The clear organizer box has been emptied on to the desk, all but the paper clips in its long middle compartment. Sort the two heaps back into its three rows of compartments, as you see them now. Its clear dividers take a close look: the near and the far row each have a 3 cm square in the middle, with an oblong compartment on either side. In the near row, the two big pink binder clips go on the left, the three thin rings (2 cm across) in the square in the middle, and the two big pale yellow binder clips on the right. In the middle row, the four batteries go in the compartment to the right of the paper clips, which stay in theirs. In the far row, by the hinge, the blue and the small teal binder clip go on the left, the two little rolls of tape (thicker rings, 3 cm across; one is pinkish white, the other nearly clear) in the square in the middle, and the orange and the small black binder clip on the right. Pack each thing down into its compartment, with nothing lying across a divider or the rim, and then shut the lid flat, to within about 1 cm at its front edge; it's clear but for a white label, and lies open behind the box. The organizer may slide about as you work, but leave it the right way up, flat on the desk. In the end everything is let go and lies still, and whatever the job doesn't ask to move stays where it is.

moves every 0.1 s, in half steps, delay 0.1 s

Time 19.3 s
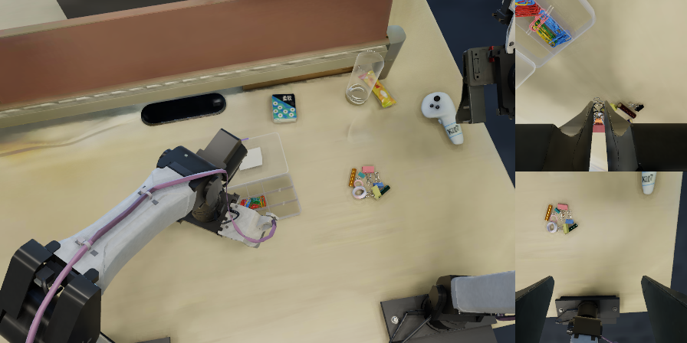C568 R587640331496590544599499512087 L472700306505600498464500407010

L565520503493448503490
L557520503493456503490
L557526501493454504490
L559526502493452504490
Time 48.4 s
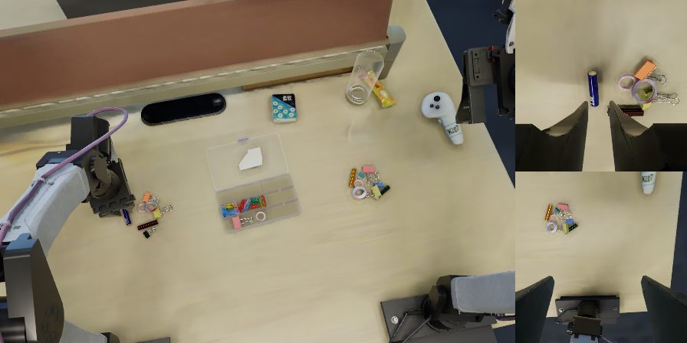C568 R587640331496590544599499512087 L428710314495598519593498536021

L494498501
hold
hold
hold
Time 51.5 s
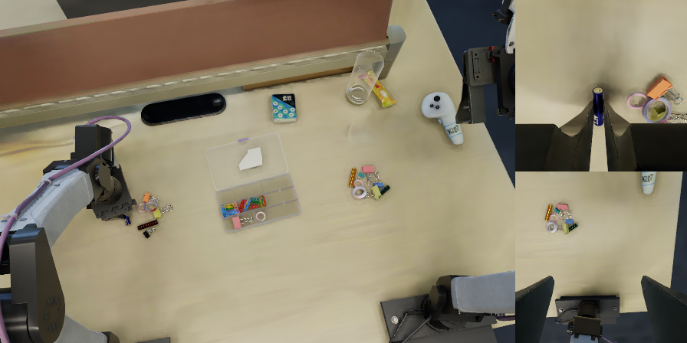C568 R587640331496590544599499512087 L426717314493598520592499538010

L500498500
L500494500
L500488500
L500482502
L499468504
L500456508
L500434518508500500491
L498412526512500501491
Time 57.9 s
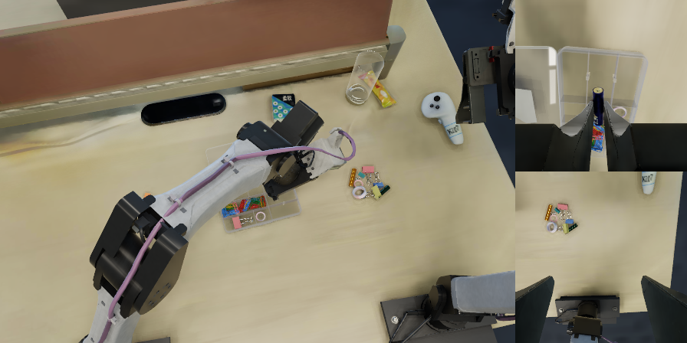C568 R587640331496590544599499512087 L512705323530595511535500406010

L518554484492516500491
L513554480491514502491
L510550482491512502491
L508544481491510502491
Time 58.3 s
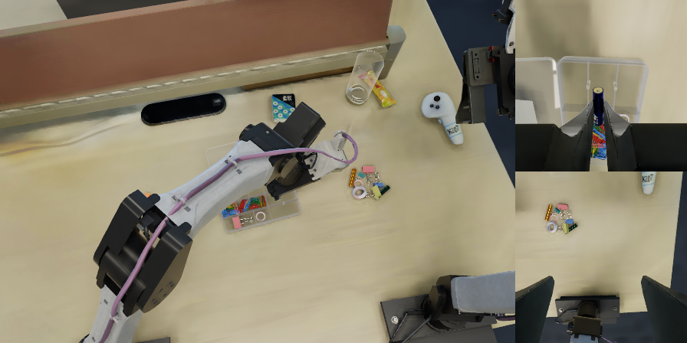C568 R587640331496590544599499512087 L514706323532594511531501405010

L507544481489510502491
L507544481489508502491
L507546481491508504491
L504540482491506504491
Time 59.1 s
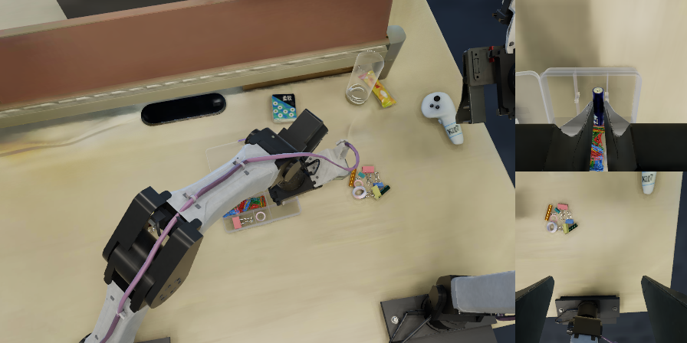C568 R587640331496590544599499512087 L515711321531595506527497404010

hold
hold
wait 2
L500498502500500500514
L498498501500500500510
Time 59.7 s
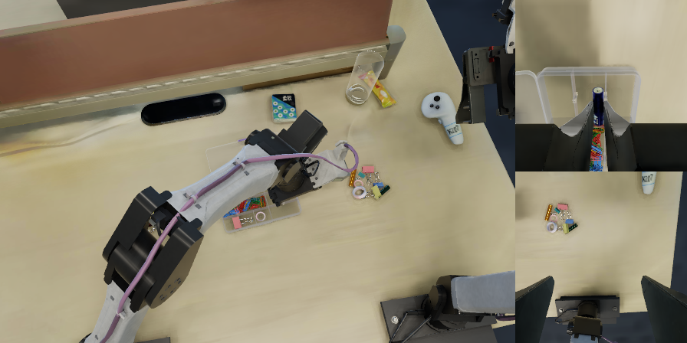C568 R587640331496590544599499512087 L515712321531595506527497404010

L500498502500500500507
hold
hold
hold
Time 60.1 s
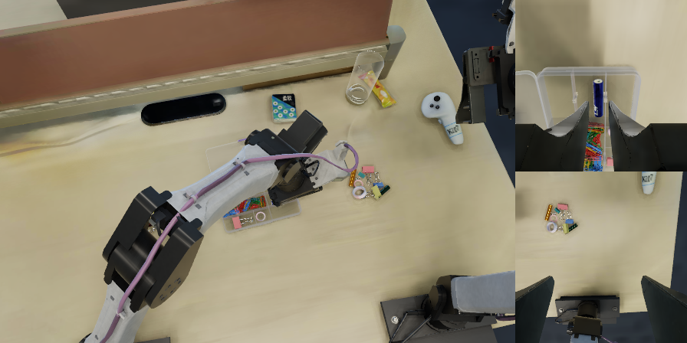C568 R587640331496590544599499512087 L515712321531595506527497404019

L500496502
L500492500
L500486500
L500480502
L495470503
L490458506500500498500
L469450503499498496500
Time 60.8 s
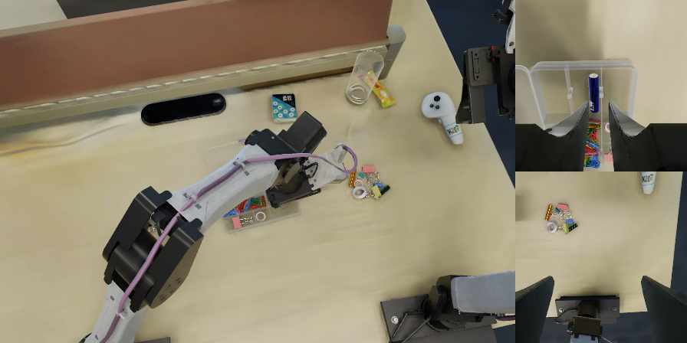C568 R587640331496590544599499512087 L513712319528596503526495404019

L447442506499498494500
L449442508502496492500
L438444500501498494500
L432456490499500496500
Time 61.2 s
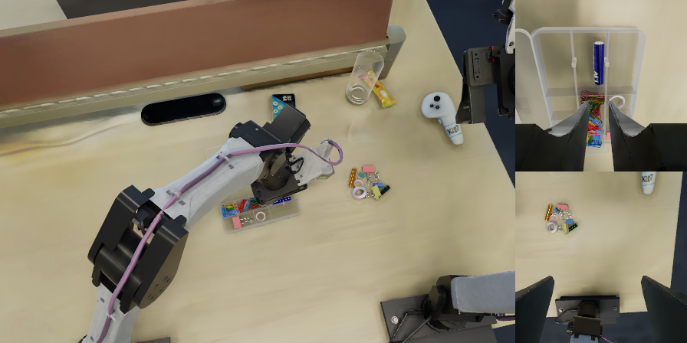C568 R587640331496590544599499512087 L505708319528596500528492404019

L417462485497500497500
L440466492
L442466495501500494500
L435468489499502494500
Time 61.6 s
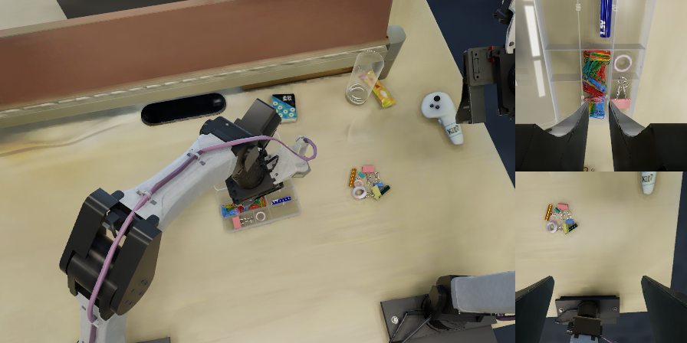C568 R587640331496590544599499512087 L494706317528596497530488405019

L419470485497500495500
L442470493
L443472491
L435476487501502496500
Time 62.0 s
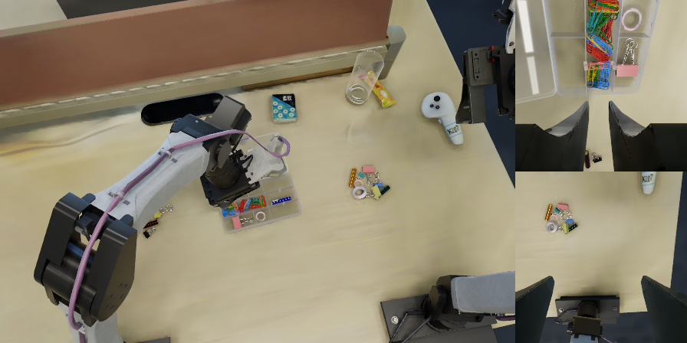C568 R587640331496590544599499512087 L483705316528596494531485406019

L417476485499502498500
L440476492
L443480491501502496500
L435482487499502496500
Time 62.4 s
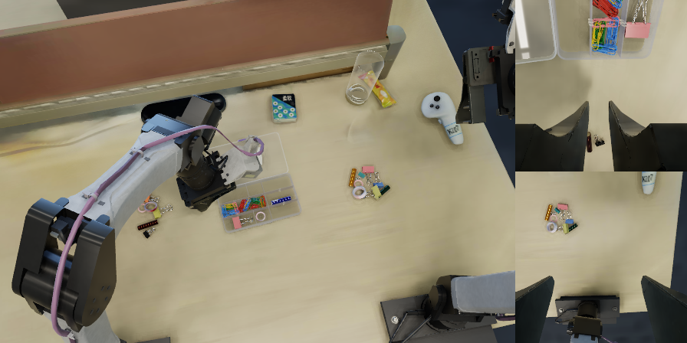C568 R587640331496590544599499512087 L472705314528596492532483407019

L419482485497500495500
L442480493
L445482491503504497500
L436484485501504496500
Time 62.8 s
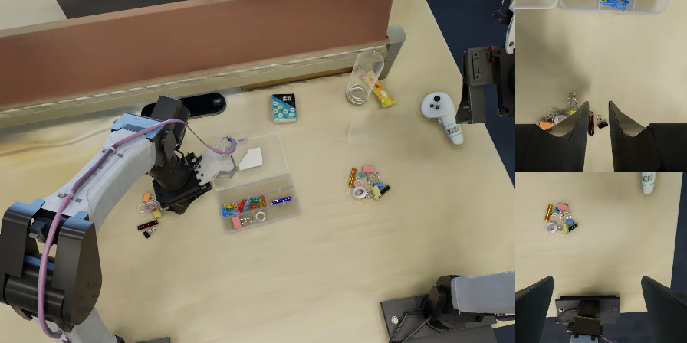C568 R587640331496590544599499512087 L461705313529595488533479408019

L420488483499502498500
L441486490
L449490490503504497500
L451492489502504499500
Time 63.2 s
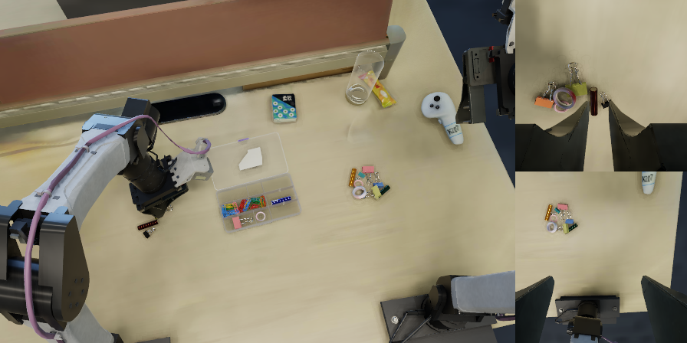C568 R587640331496590544599499512087 L450705311529594486534476409019

L447494488500502498500
L453494489
L462494489500502500500
L472500489
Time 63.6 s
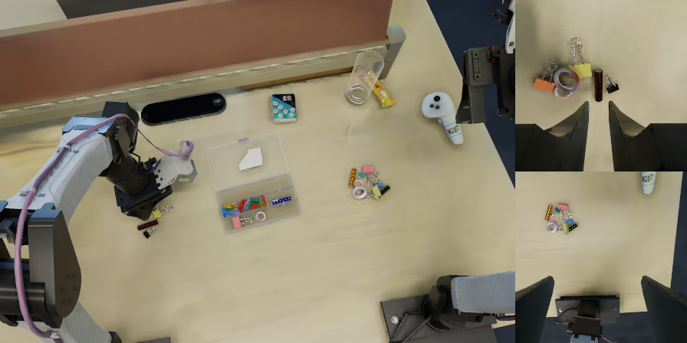C568 R587640331496590544599499512087 L442706310531594484533474409019

L481504493
L485510492
L487514493498500501500
L487516495
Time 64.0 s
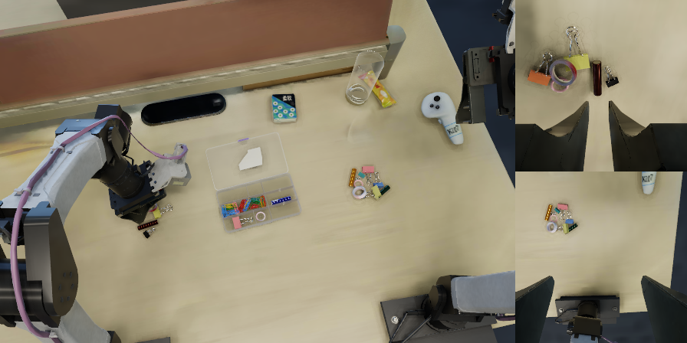C568 R587640331496590544599499512087 L440707309531594483532473409019

L484518496
L487518495
L489512493
L491508494
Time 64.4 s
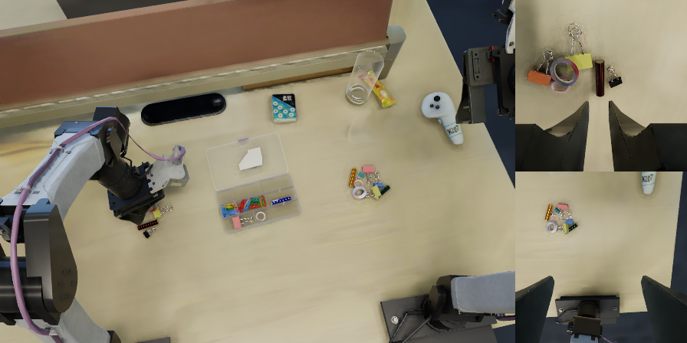C568 R587640331496590544599499512087 L439709309531594483532473409019

L491506494
L491506496
L493506496
L495504497
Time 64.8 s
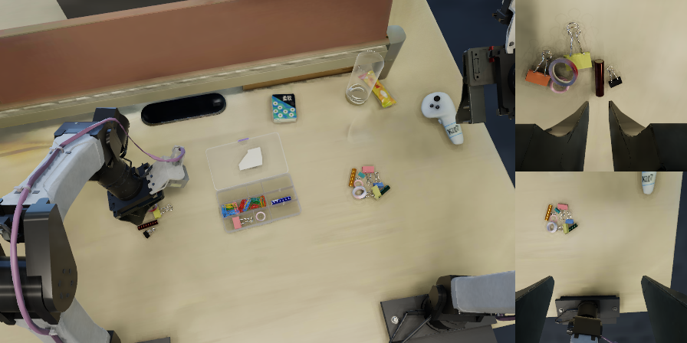C568 R587640331496590544599499512087 L439709308531593483533473409019

L495504497
L496502499
hold
hold
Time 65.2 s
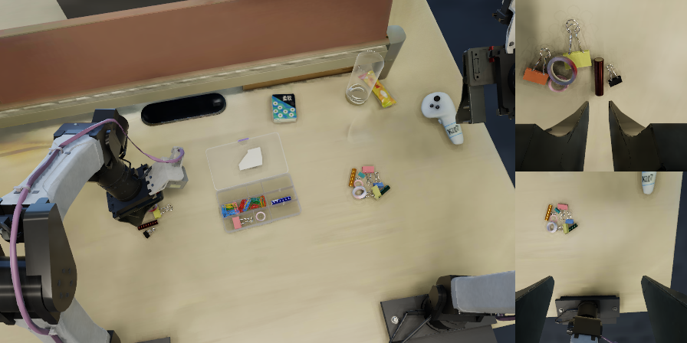C568 R587640331496590544599499512087 L438710308531594483533472410019

hold
hold
L500508498
L501516494
L503524488
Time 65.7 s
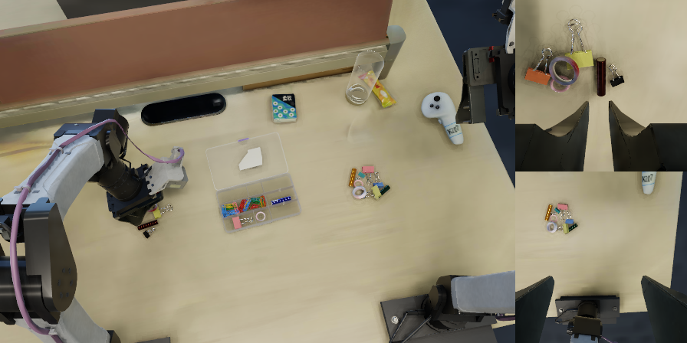C568 R587640331496590544599499512087 L438710308530594483533473409019

L505530487
L505528489
L507524489
L506514493
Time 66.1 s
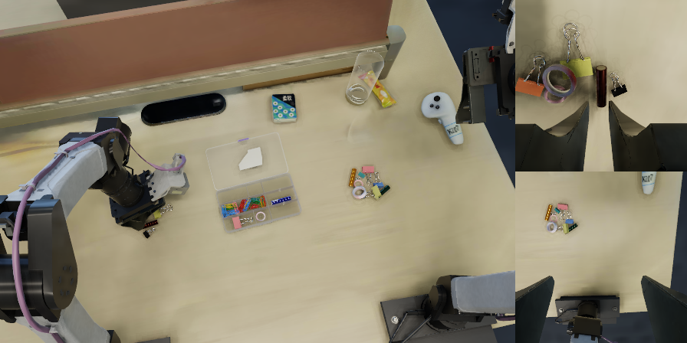C568 R587640331496590544599499512087 L438715307530594483533473409019

L505506497
L504502499
L504502499
L504502499
L506502499
L504502499
L504502499
L504502499498498500486
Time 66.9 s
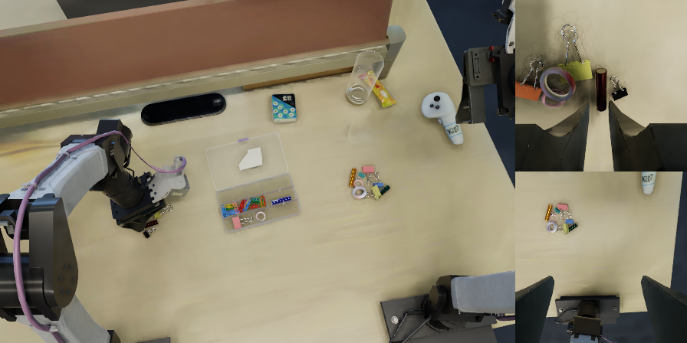C568 R587640331496590544599499512087 L438716307530594483533473409019

L504502499498498500486
L504500499500498500495
hold
hold
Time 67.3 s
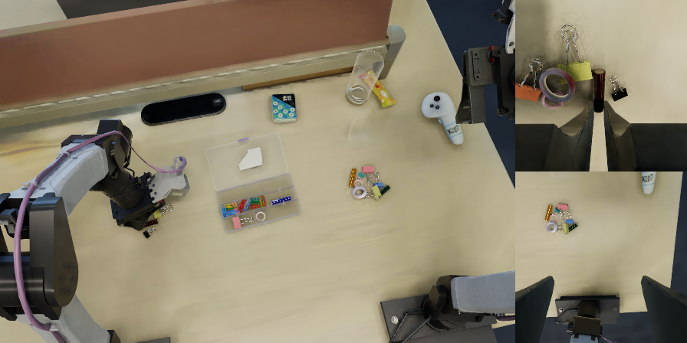C568 R587640331496590544599499512087 L438716307530594483533473410010

hold
L502496499
L502494500
L502488500
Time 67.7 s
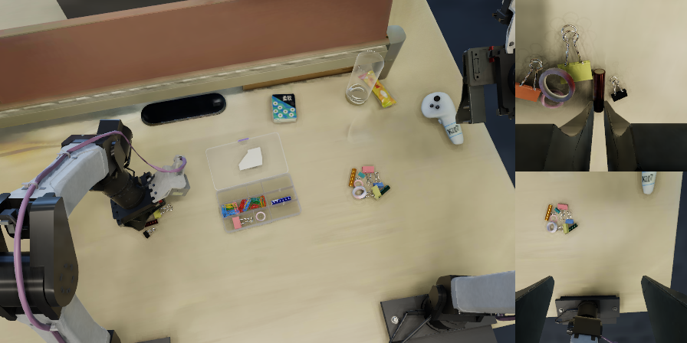C568 R587640331496590544599499512087 L438716307530594483534473410010

L502482500
L501470502
L501456504
L502436511
L501416523511500498491
L502414527515500499491
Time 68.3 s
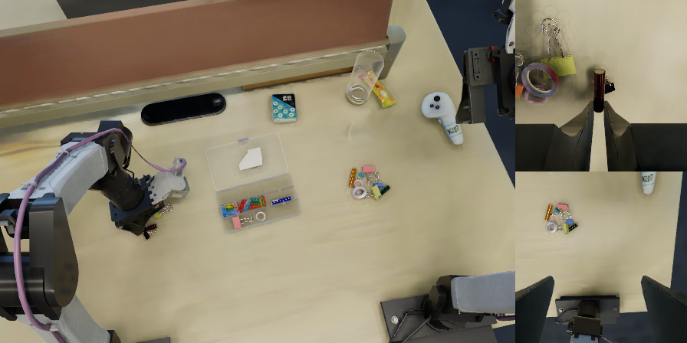C568 R587640331496590544599499512087 L438713303530593477534467412010

L501420529516500500491
L501442523515500499491
L501458521513500499491
L502464517513500499491
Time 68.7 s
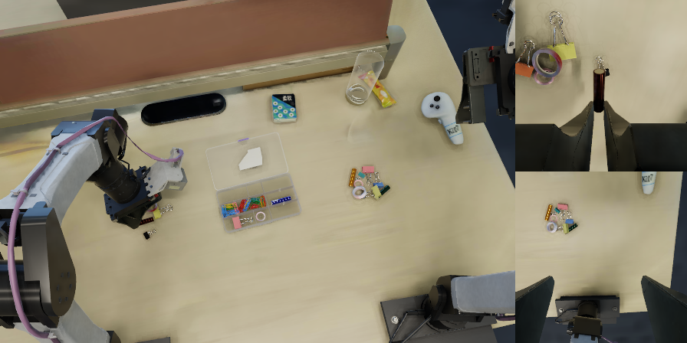C568 R587640331496590544599499512087 L438707305530593479534469411010

L502466517513500499491
L502466517513500499491
L500466516513500499491
L500470516511500498491
L502482511506500499491
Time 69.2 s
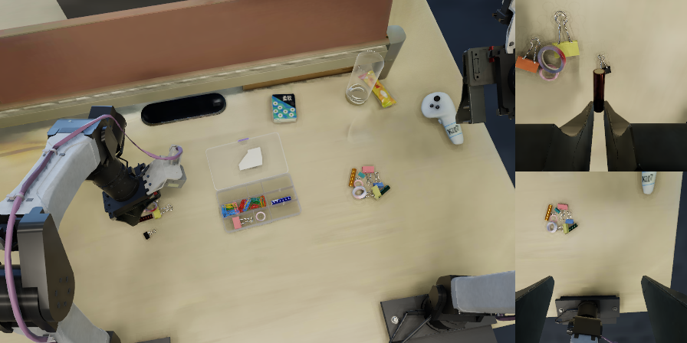C568 R587640331496590544599499512087 L438704306530594482534472410010

L501494502
hold
hold
L512498501502502499491
L526496504
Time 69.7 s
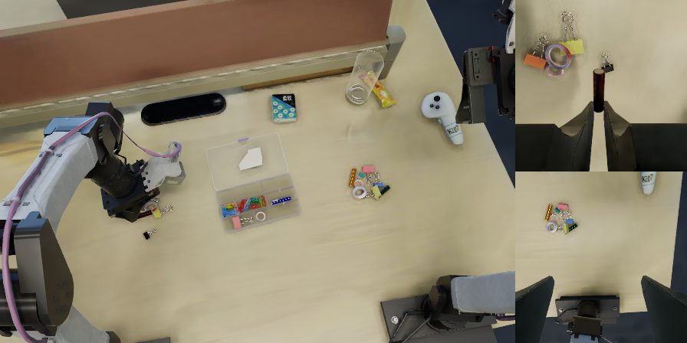C568 R587640331496590544599499512087 L438702307530594484534473410010

L551496510506502499491
L572496517511502498491
L584496520511500498491
L586494518509498498491
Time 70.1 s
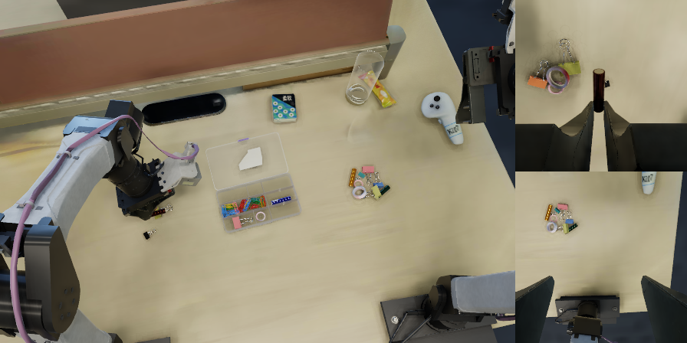C568 R587640331496590544599499512087 L447702308529595485530477408010

L580496519507494497491
L579498523507494497491
L581502521507494497491
L581508521504494499491
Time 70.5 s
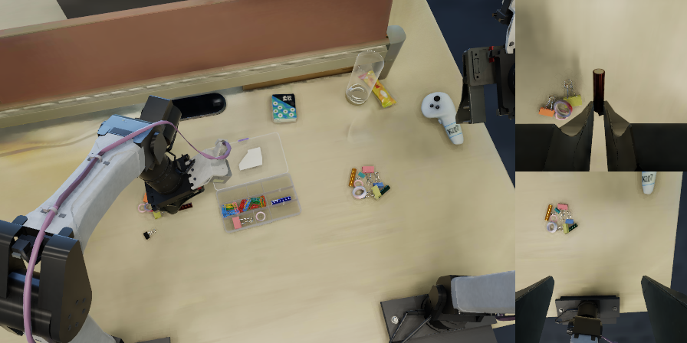C568 R587640331496590544599499512087 L461700311530595491528482406010

L580514519502494500491
L580522519500494500491
L575526520500494502491
L575526520501494502491
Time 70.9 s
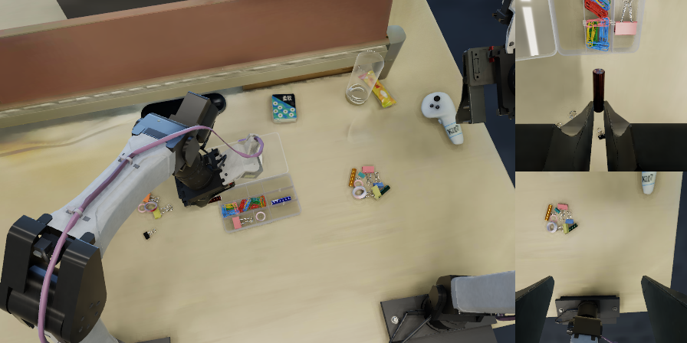C568 R587640331496590544599499512087 L475698314532595495527486405010

L577528522503496505491
L573528523503496505491
L572532525505496505491
L572536527504494507491
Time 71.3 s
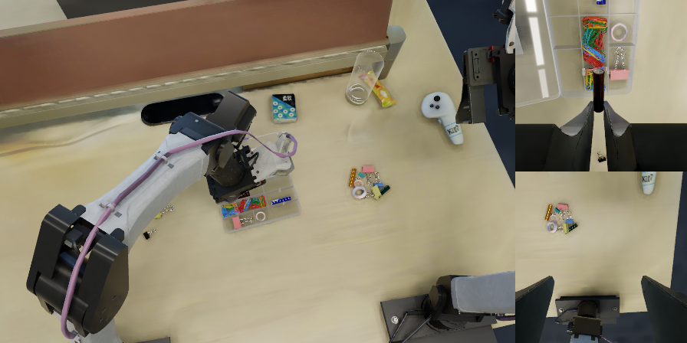C568 R587640331496590544599499512087 L489699317534594498525489404010

L570538525504494507491
L564542523504494507491
L552544523504494507491
L542544522504494507491
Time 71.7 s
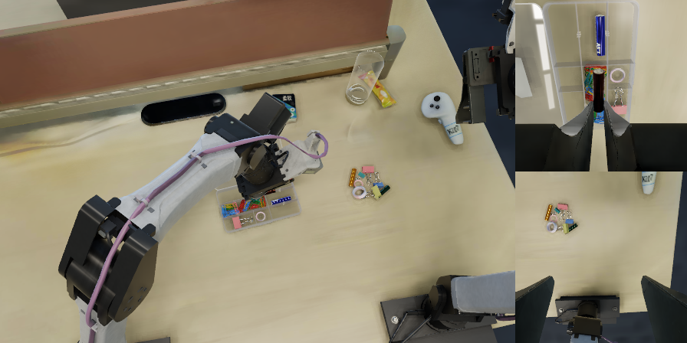C568 R587640331496590544599499512087 L501700319534594501525492403010

L532542520504496507491
L525540518504496507491
L515542516503496507491
L507546514503496507491
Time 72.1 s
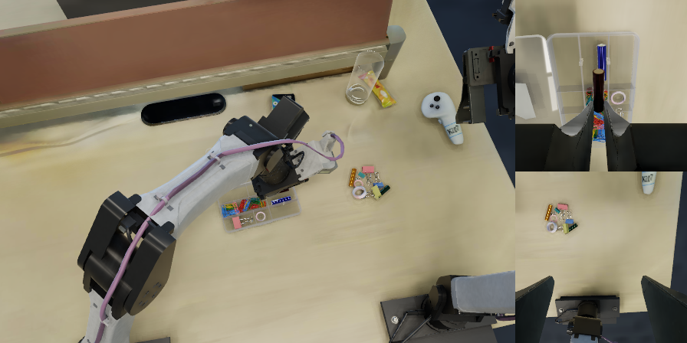C568 R587640331496590544599499512087 L508703321534594503525494403010

L504548511503496507491
L500550508503498507491
L495556503500498510491
L490564498497498512491
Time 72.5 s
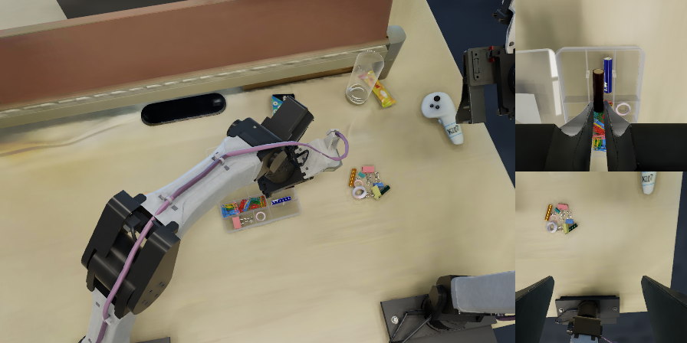C568 R587640331496590544599499512087 L511703323536593507526498403010

L487564495495498513491
L485560492493498513491
L483556492493498513491
L483552492493498511491
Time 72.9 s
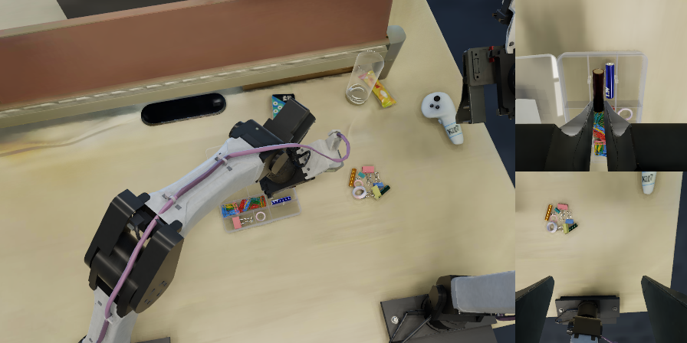C568 R587640331496590544599499512087 L512705323536593508525498403010

L483552492493498511491
L483552492493498511491
L485544494495498511491
L490528498498498508491
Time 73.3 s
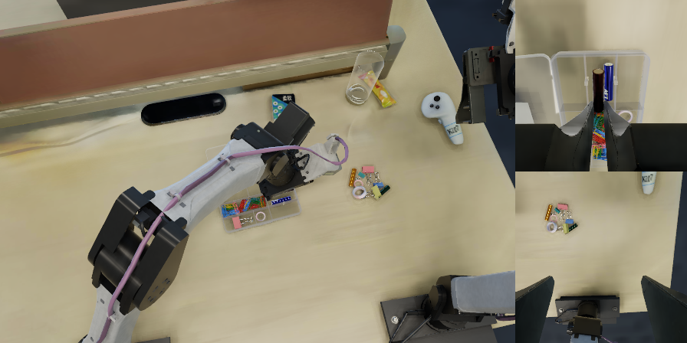C568 R587640331496590544599499512087 L511709322533594506526497403010

L496508501
hold
hold
hold
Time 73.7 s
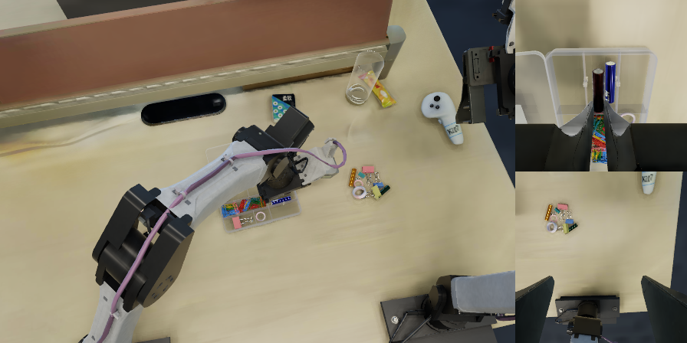C568 R587640331496590544599499512087 L509712322531595506527497404010

hold
L502498500500500498514
L502498500500500498510
L500498500500500500507
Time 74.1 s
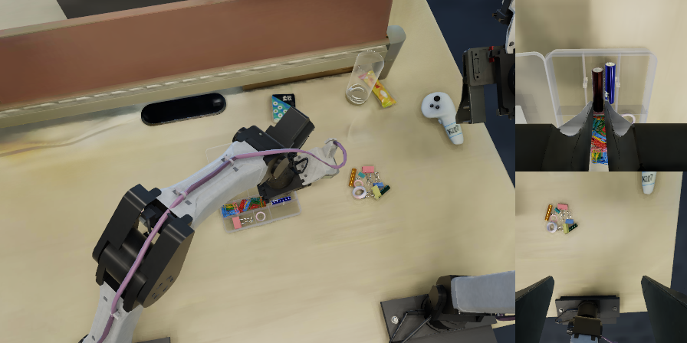C568 R587640331496590544599499512087 L510712322531595506526497404015

hold
L500496500
hold
L500494500
L500490500
L502486500
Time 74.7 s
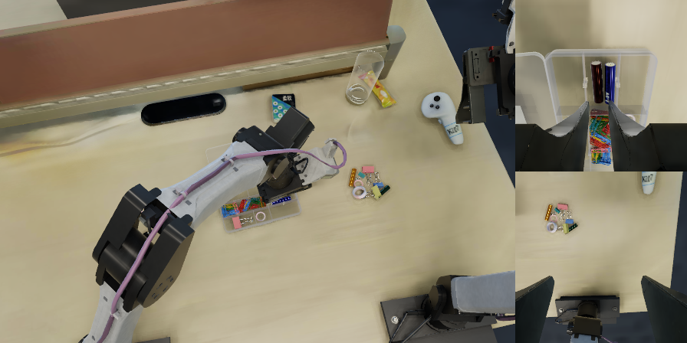C568 R587640331496590544599499512087 L510712322531595506526497404019

L502480500
L499470504502498499500
L497458505503496497500
L475450502505492497500
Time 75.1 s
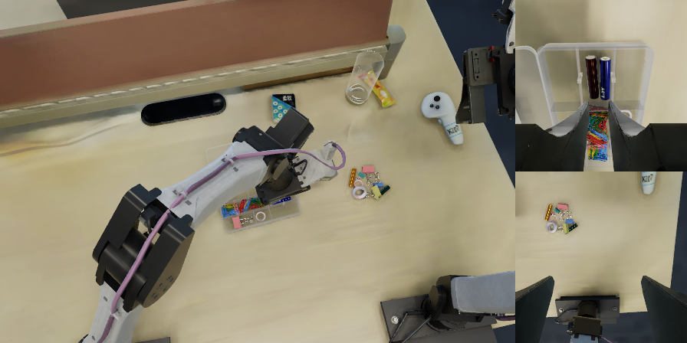C568 R587640331496590544599499512087 L508712321529596503527495404019

L453440499507488497500
L430442490507486497500
L414450490504486499500
L414464492504488501500
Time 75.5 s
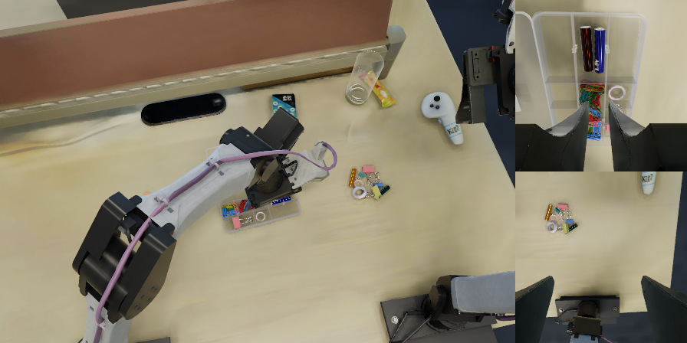C568 R587640331496590544599499512087 L502707318528596504531495405019

L414472490504490501509
L413476486504492501509
L414476488506492501506
L416478491506494499500
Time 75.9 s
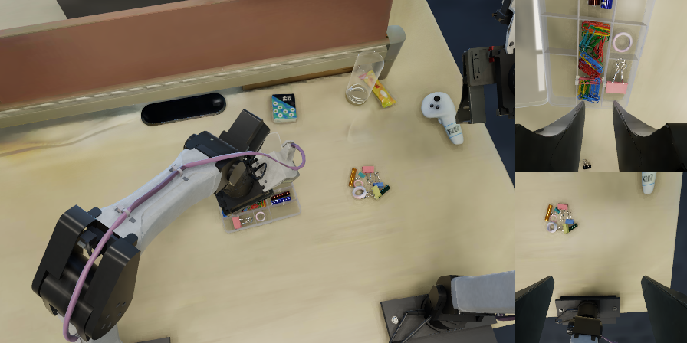C568 R587640331496590544599499512087 L487705314526596504538494408027

L416480489508494500500
L416482489508496500500
L416484489506496501500
L414486490506496501500
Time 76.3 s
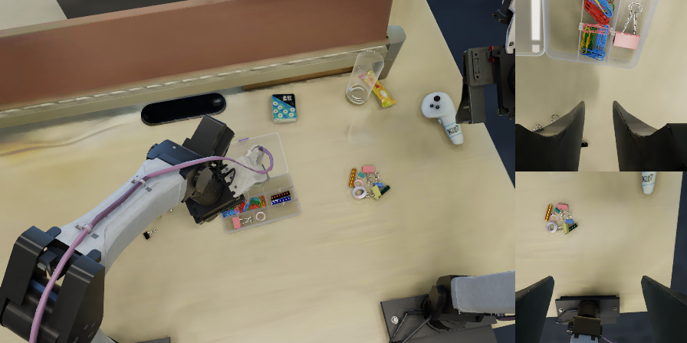C568 R587640331496590544599499512087 L474704310524597506543494410027

L417490487506496501500
L416494482504498501500
L414494482504498501500
L416496482504498501500
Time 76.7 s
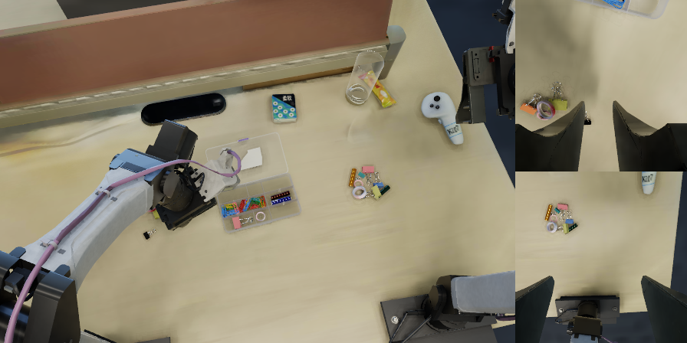C568 R587640331496590544599499512087 L460704307523597507549495413027

L425500480504500501500
L437504481502502500500
L448504486502502500500
L458502488
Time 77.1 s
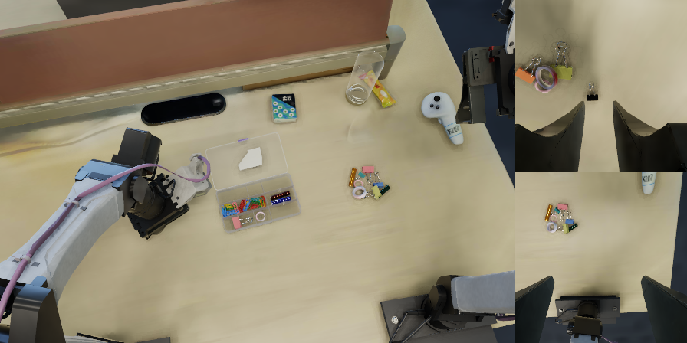C568 R587640331496590544599499512087 L448705304521598508552496415027

L467500492504502499500
L478504497
L488508499
L491510502505502497500
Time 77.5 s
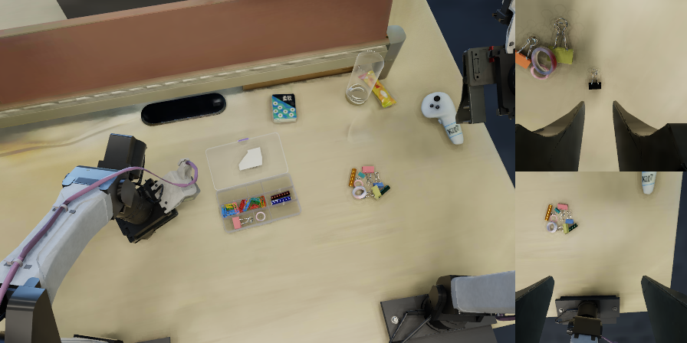C568 R587640331496590544599499512087 L443707302520598507553496415027

L491510502
L491510502502500499500
L492514500
L494510501
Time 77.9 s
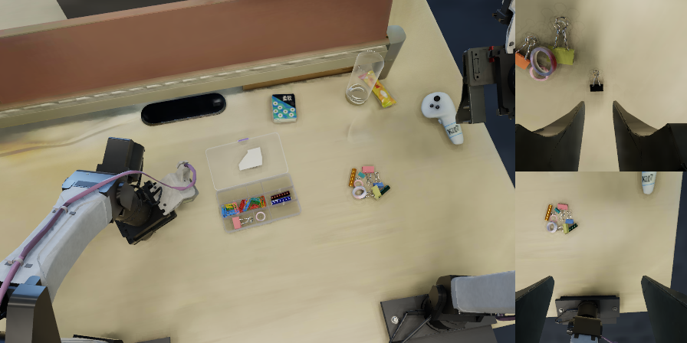C568 R587640331496590544599499512087 L442709302520598509553497415027

L494508499
L494506501
L494506501
L494506501
L496506501
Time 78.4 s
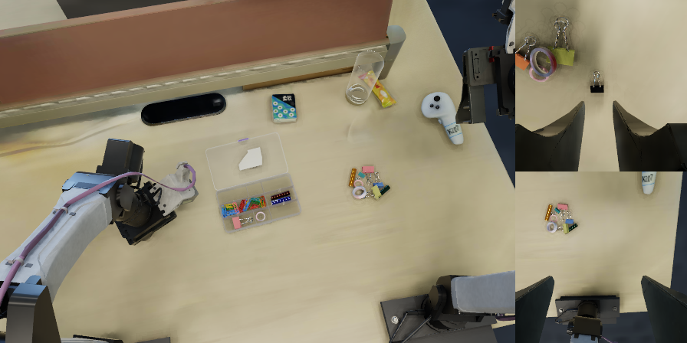C568 R587640331496590544599499512087 L442710302520598509553497416027

L498504500
hold
hold
hold
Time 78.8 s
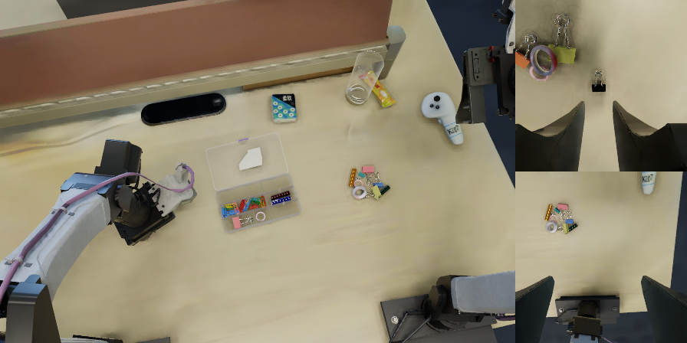C568 R587640331496590544599499512087 L441710302520598509553497415027

hold
hold
hold
hold
